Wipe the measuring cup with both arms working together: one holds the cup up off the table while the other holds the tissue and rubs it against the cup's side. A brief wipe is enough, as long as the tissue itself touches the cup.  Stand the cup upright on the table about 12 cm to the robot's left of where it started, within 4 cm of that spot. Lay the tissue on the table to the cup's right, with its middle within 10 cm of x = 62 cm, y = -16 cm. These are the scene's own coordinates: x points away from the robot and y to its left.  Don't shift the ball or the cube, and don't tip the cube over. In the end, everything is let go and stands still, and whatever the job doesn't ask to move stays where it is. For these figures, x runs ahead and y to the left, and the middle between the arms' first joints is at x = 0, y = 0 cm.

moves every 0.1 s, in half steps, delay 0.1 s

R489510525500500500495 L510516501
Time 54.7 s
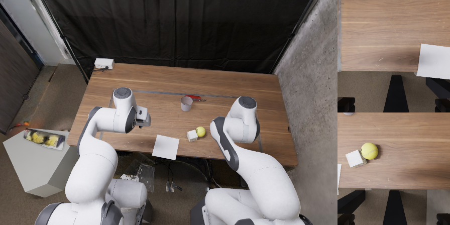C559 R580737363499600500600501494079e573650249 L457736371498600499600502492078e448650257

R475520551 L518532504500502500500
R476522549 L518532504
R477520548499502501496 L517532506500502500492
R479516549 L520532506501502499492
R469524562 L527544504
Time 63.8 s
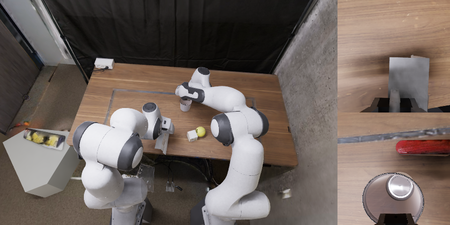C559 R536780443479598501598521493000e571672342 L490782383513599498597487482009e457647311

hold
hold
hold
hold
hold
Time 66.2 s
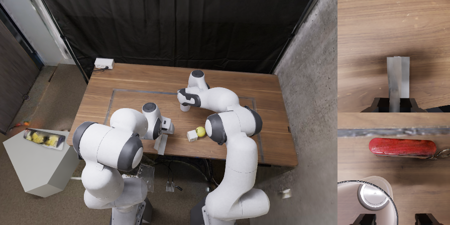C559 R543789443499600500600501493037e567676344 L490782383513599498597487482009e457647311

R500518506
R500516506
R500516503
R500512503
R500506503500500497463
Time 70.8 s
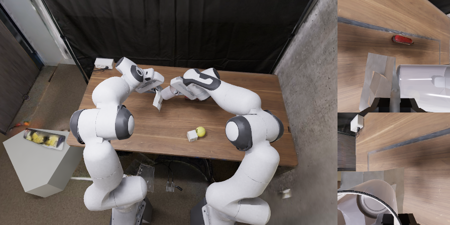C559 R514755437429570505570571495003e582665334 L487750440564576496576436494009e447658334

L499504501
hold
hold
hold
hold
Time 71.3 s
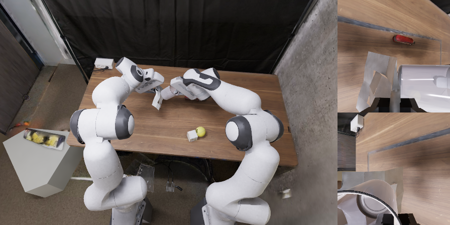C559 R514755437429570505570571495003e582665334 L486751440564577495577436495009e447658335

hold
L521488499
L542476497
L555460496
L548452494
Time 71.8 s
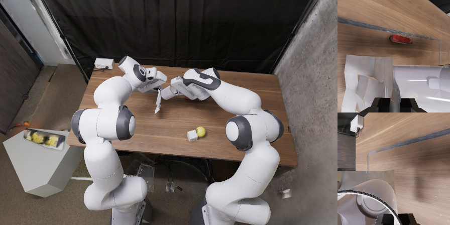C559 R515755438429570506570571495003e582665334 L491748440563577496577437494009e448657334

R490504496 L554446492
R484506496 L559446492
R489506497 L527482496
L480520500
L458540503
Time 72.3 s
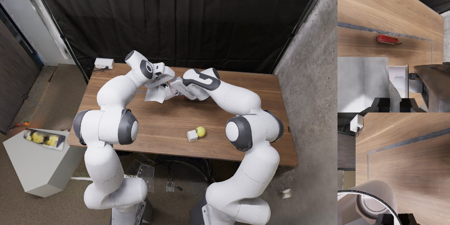C559 R514755437429571506570571495003e582665334 L500740439563577495577436495008e451656331

L469532503
L479524501
L475528500
L501500499
L533468499
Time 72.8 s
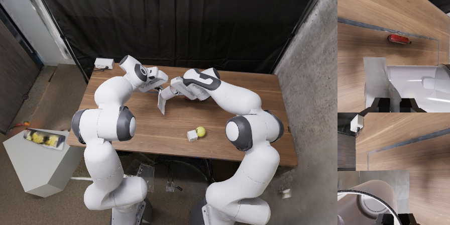C559 R515755437429570505570571495003e582665334 L492748440563577495577436495008e449657333

L552444496
L544450493
L518478496
L504496499
L497504500
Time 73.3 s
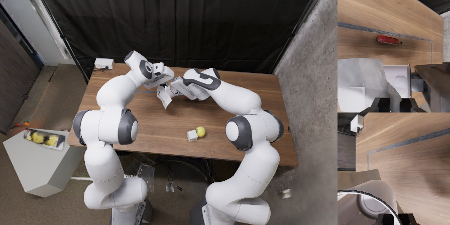C559 R515755437429570505570571495003e582665334 L500738439564577495577436495008e451655331

hold
hold
hold
R500516506499500487497 L472502500500500503492
R499532510499500476497 L443506503500500508492
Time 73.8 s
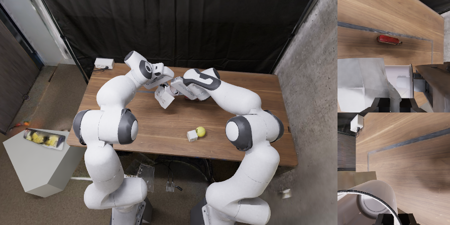C559 R515755437429570505570571495003e582665334 L500739439564577495577436495008e451655331

R494542514497500469497 L422508504500500511492
R496544516497500469497 L426508503500500511492
R504532513499500476497 L452506500500500508492
R503532514499502476497 L449506500500502508492
R501538513499502470497 L441506503501502510492
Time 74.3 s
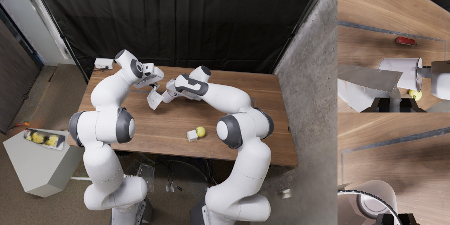C559 R514765440448585504585552494003e574669338 L483741440557582496582443495008e448655330

R499534513499500473497 L445506504500500508492
R496536513499500473497 L453504501499500507492
R506540517497500469497 L460506503500500508492
R504552518497500460497 L472504503
R494554520499502462497 L490502501
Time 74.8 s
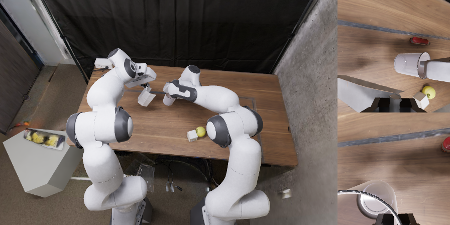C559 R515775443472596502596528493003e566674342 L470742441550586496586450494008e446655330

R501550518499502465497 L506502500
R504542516497500469497
R503534514497500477497
R500528508499502487497
R501524504
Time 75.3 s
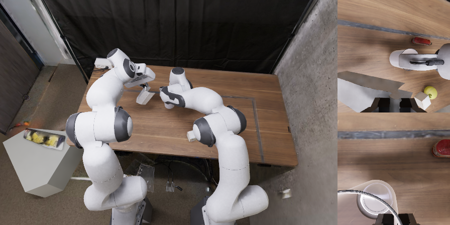C559 R514786446497600500600503493003e555683346 L470743441550587496586450494008e446655330

R506522503
R501516504
R500514503501500499497
R500514503
R501516501
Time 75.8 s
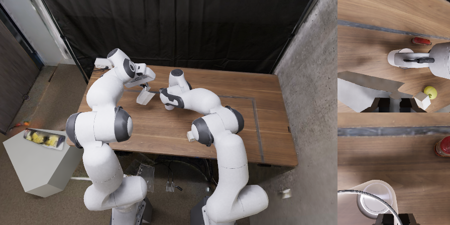C559 R514791446499600499600501493003e554686348 L470743441550587496586450494008e446655330

R501514501
R501508501
R501506501
R501504501
R501504501
R501504501
R501504501
R500504500
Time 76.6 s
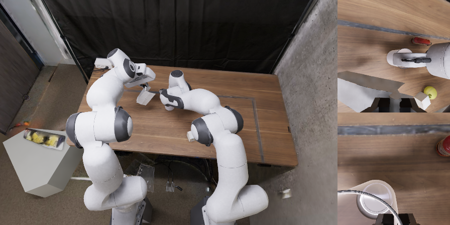C559 R514793447499600500600501493003e554687348 L470743441550587496586450494008e446655331

R500504500
R500504500
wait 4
R500504500500500497526
R500504500500500497526
R499502499500500500522
R499492501
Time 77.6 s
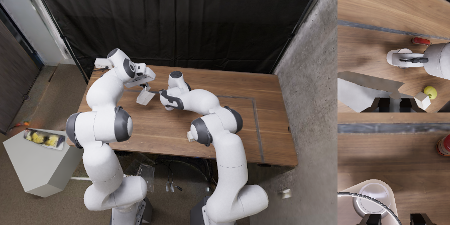C559 R515794447500600500600500492028e554687349 L470743441550587496586450494008e446655331

R500492500
hold
hold
R500470500
R500438500
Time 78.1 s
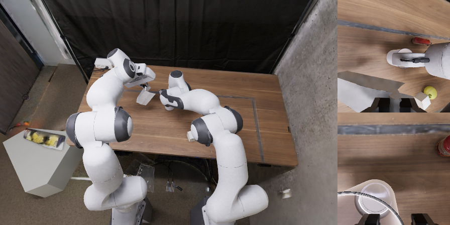C559 R514793447500600500600500492030e554686348 L470743441550587496586450494008e446655331

R501432499
R514442492499500499506
R530454487500500500506
R534448486500500500505
R545454480500500500506 L527500499
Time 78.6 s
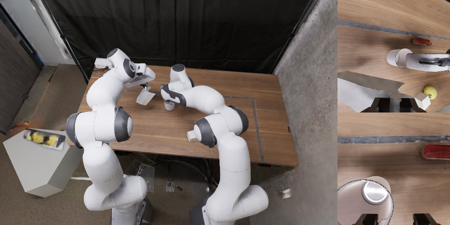C559 R518778446500600500600500492033e557678344 L470743441550587496586450494008e446655331

R554478475499498499506 L552500499
R565490475500500500505 L565500497500500503492
R566486476501500501506 L565500497
R559482475500500500506 L562500497500500506492
R561486473500500500505 L569500496
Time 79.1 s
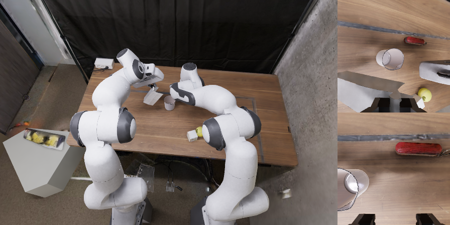C559 R533772440500600500600500492040e563669337 L483743441549587496587451494008e449655331

R562486475500500500506 L571500497500500506492
R565484475501500501506 L566502499
R562484475 L566500501500498506492
R562484475500500500506 L571500500
R562486475500500500506 L569500499501500504492
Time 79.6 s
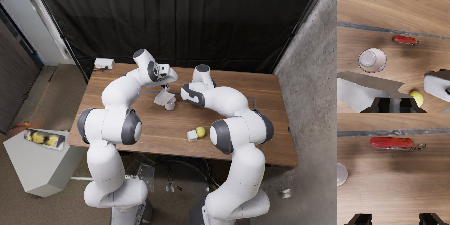C559 R549768434500600500600500492046e569662330 L502743440546589496588454494008e454656332

R561484476500498500505 L568500500501500504492
R562484475501498501506 L568506500
R562484475500500500506 L571510500500500506492
R562486475500500500505 L566514501
R562484475500500500506 L564522504500500506492
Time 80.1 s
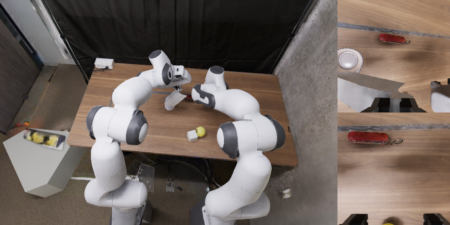C559 R566764428500600500600500493053e573657323 L521744439544590497590456493008e460659335

R562484475501500501506 L561530501500500506492
R564484476 L558536501500498508492
R561486476500500500506 L555542504501498507492
R561484476500500500506 L549546504501500507492
R561484476500500500505 L547552504
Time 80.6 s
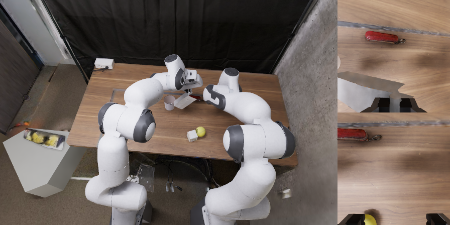C559 R582760422500600500600500492060e577653317 L536753439539592497592461493008e466665341

R564482473499500501506 L547552504500500506492
R562484475499500501506 L547550504501498507492
R561484476500500500505 L545550506500498508492
R561484476500500500507 L547550504501500507492
R561486473500498500507 L545550506501500507492
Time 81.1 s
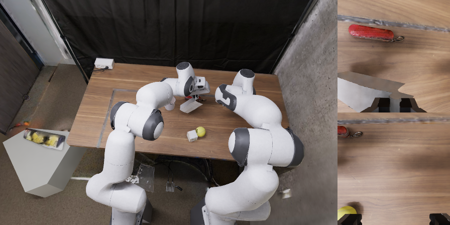C559 R598756416500600500600500492066e580651312 L548767439534594497594465493008e474673347

R562484475 L545552503501498507492
R562484475500500500505 L547552501501500507492
R561484476500500500505 L547552504
R559484477500500500505 L544550504500498506492
R547488482 L545552503501498507492
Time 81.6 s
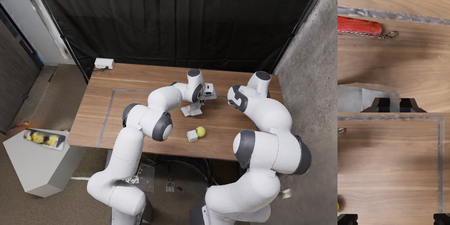C559 R615752410500600500600500493073e582649308 L560781439530595497595470493008e483685351

R534490486 L548552500501500507492
R524492490 L548550500500500506492
R516494493 L542552503500500506492
R506496497 L540546503500500506492
L538538501500498506492
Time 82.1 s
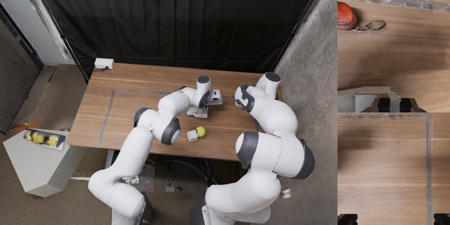C559 R622751407500600500600500493074e584649306 L572795438525597497596475493008e491698354

L530530501
L520522506501500504492
L516518504
L514514503
L511512500
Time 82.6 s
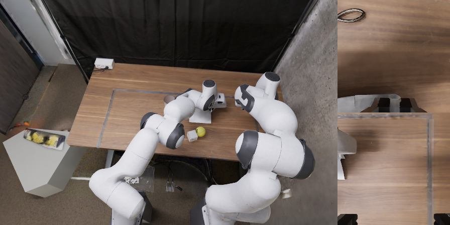C559 R622751407500600500600500493074e584649306 L579803438523597498597477492008e497709354

L507510501500498503492
L508510503
L508508503
L508510503
L503506503
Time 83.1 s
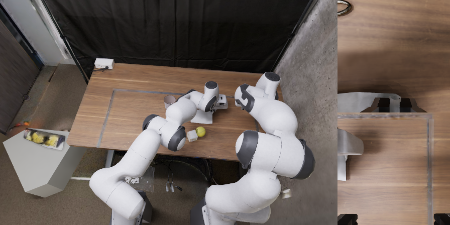C559 R622751407500600500600500493074e584649306 L582806438522598498597478493008e499713353

hold
hold
hold
hold
hold
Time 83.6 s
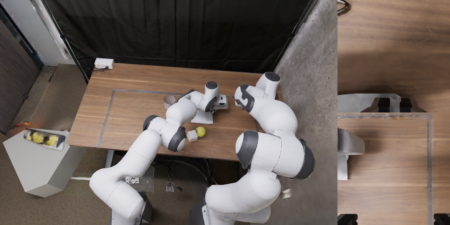C559 R622751407500600500600500493074e584649306 L582806438521598498597478493008e499715353

hold
L500500500500500503521
L500500500500500503521
L503500500500500500519
hold
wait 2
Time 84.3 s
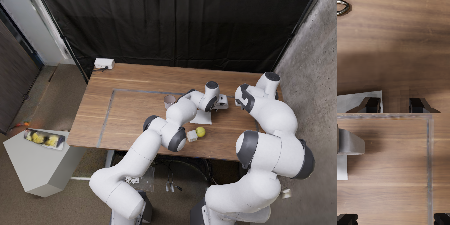C559 R622751407500600500600500493074e584649306 L582806438521598498598479493028e499715353

hold
hold
L482470493500500506510
L465440487500500508510
L448412482501500513517
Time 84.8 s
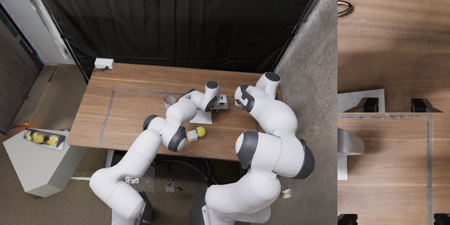C559 R622751407500600500600500493074e584649306 L580803438519598498598481493034e498712353

L443410477501500516511
L445420476501500516518
L446418477500500514511
L446414480501500513518
L445414479501498516511
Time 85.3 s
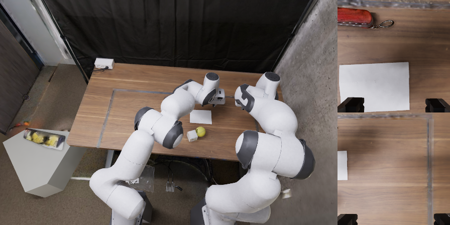C559 R622751407500600500600500493074e584649306 L567780433508600499599492493062e493687347

L455430480501498513514
L463442483501500510507
L479474493501500504505
L489496497
L500506500
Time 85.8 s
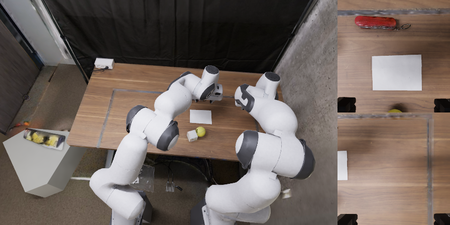C559 R622751407500600500600500493074e584649306 L558765430501600499600499493077e488675340

hold
hold
hold
hold
hold
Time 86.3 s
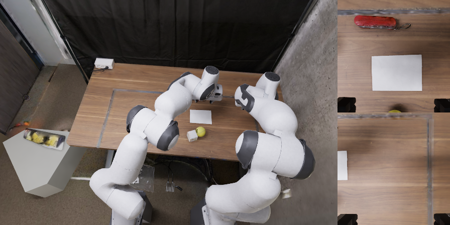C559 R622751407500600500600500493074e584649306 L558766430501600499600499493077e488675341

hold
hold
hold
hold
hold
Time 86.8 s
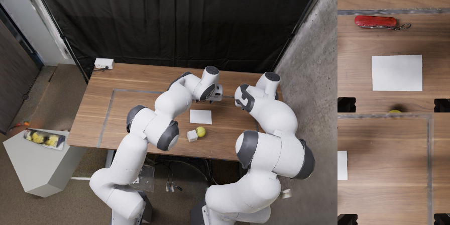C559 R622751407500600500600500493074e584649306 L558766430501600500600499493077e488675341

hold
hold
hold
hold
hold
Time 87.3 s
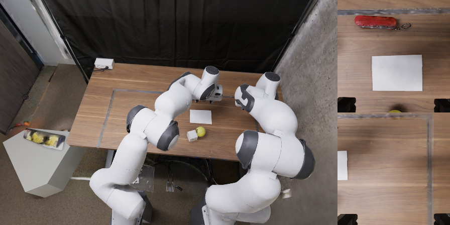C559 R622751407500600500600500493074e584649306 L558766430501600500600499493077e488675341

done
